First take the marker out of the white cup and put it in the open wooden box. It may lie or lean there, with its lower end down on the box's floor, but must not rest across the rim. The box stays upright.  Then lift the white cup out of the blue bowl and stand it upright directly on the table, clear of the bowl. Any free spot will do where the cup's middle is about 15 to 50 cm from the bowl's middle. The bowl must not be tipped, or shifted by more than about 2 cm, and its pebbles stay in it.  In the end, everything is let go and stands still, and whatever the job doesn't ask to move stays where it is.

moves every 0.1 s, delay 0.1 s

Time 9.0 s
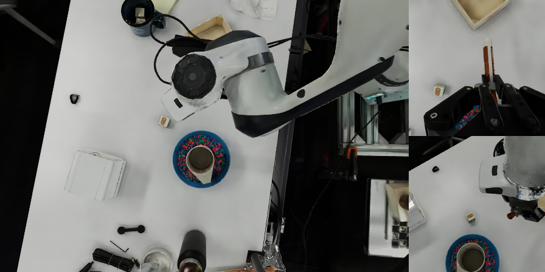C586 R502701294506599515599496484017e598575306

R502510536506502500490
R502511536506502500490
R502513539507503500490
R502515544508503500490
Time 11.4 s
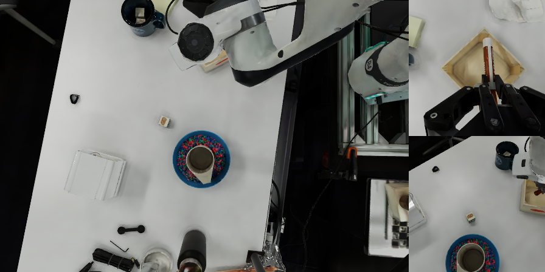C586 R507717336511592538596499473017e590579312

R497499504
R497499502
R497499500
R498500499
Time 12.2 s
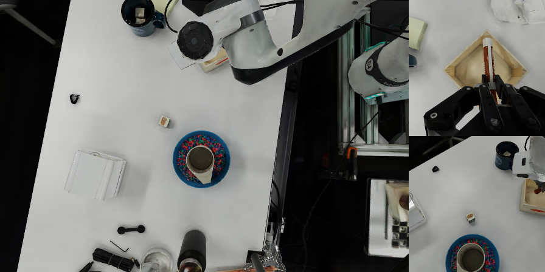C586 R506717337511592539596500473017e589579312

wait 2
R500512501
R499524501
R499537501
R498545500
R497543501
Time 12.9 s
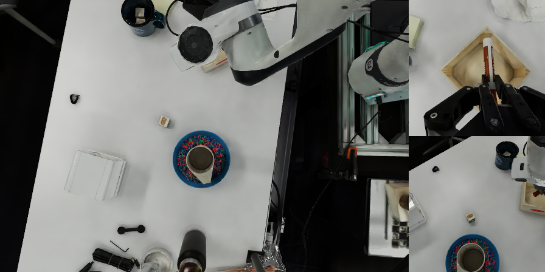C586 R506721337511591539596500473017e587581312

R496538501
R496528502
R495520502
R496512502500500501520
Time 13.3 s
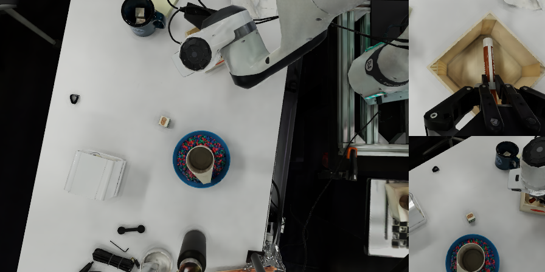C586 R507734337512591539596499473017e579587312

R496506502500500501520
R497502503501500501519
R497501503500500501510
R498489502
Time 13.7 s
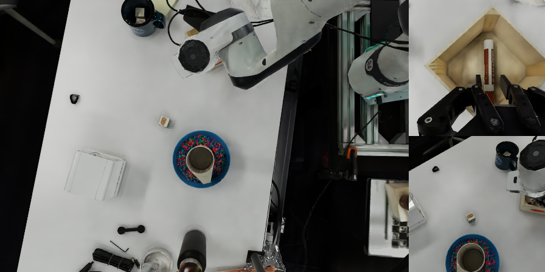C586 R506737337512591539596499473035e577589312

R499478502
R500460501
R503445500
R506434495
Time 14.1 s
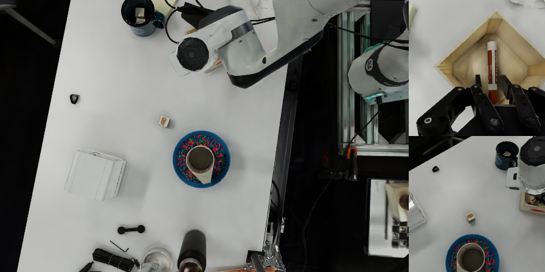C586 R504732338511591539596501472037e579587312

R509430488
R511432482
R513435479498499498500
R514455483497499497500
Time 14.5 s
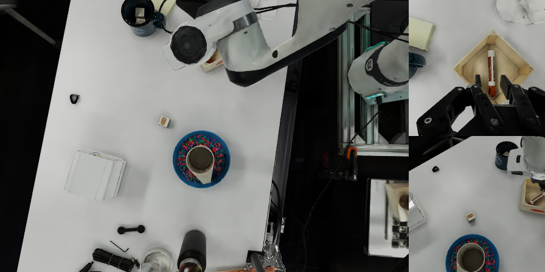C586 R502715337510591541596503472037e588580312

R514474487497499497500
R514490491497499497500
R514498492497499496500
R514500493497499496500
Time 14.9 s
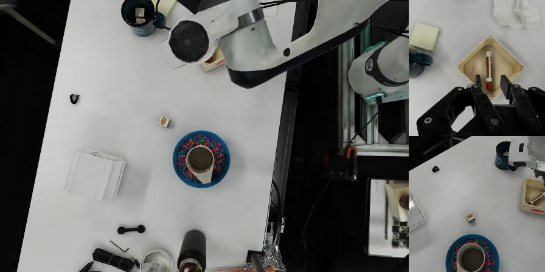C586 R502704334509591541596504472037e595577312

R513500492497499497500
R510498493498500498500
R508497496
R505496498
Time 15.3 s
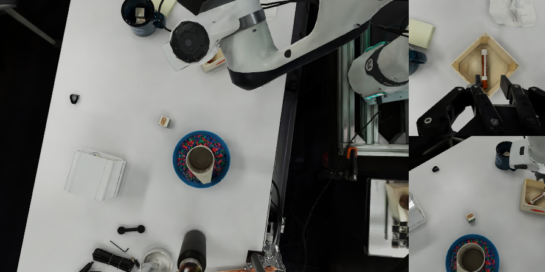C586 R504705333511591540596500473037e595576311

R502497500
hold
hold
R499501502
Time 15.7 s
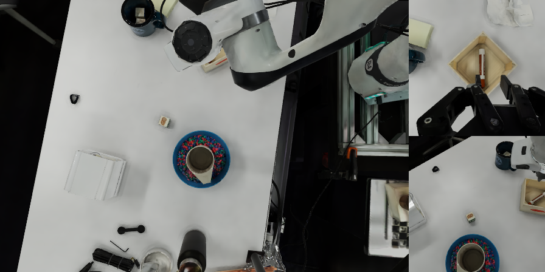C586 R505704332511591539596500473037e597576311

R499502501
R499502500
R499501500
R498501500
R498501500
R498501500
R498501500
R495501485498500500500
R492500470495500501500
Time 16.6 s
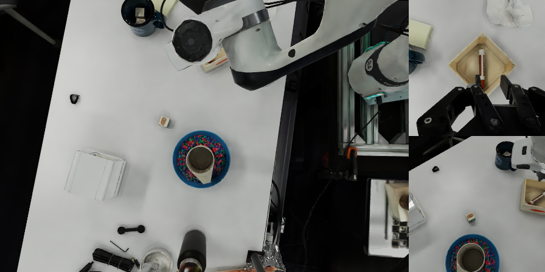C586 R506704332511591539596500472037e597576311

R491500469495499501500
R489499462495499502500
R487498459494499502500
R486498456494500502500
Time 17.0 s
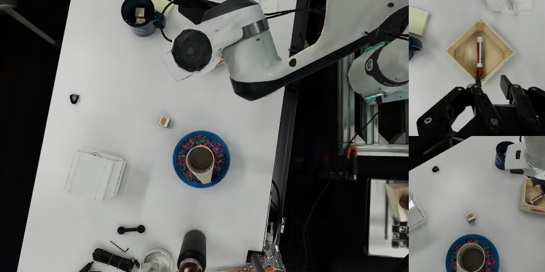C586 R505704323510593535596499473037e597576310

R485498453493500502500
R484499452493500502500
R484501454494501502500
R484501453494501502500
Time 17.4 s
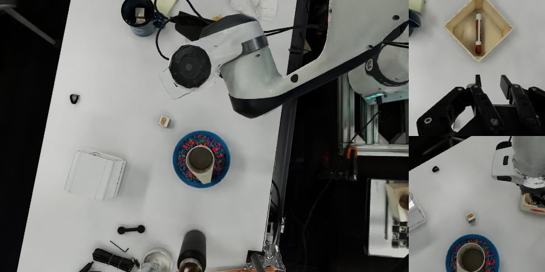C586 R502703309508596528597499474037e597576308

R484502452494501502500
R484502453494502502500
R483501452493502502500
R482501451493503503500
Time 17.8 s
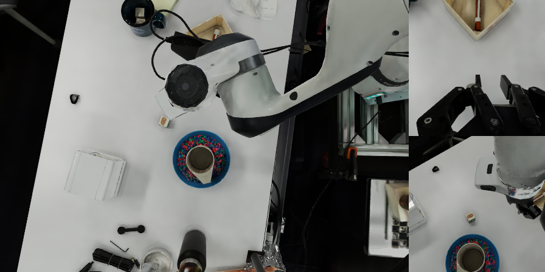C586 R499702295507597522597499475037e595577306

R482501452493503503500
R482502451493503503500
R482502450493502503500
R482502451493502503500
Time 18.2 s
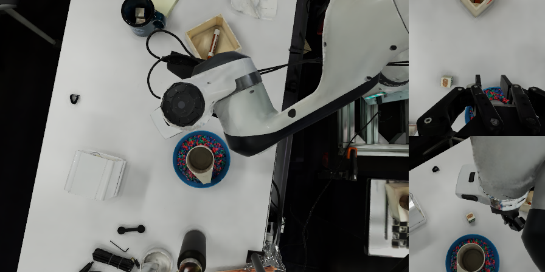C586 R496702281505599515597499475037e593578303

R482502451493503503500
R482502451493503502500
R483502454494503502500
R484503464495503502500
